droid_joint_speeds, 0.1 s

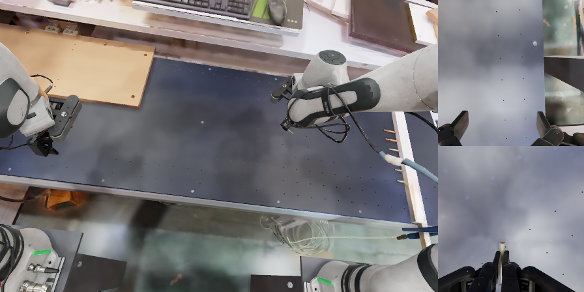R joints 7 24 8 -128 -9 152 -31, 523 -301 52, 1 -1 -100, 80 -60 1, 7. L joints 17 -23 -28 -170 -20 149 102, 315 419 130, 0 -1 -100, -100 9 0, 89. Camera 0 1 838, 46 -6 -89, 9 -99 11

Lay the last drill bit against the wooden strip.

[-0.14, 0.09, -0.36, 0.15, 0.26, -0.06, 0.70, 1.00, 0.00, 0.00, 0.00, 0.00, 0.00, 0.00, 0.00, 0.00]
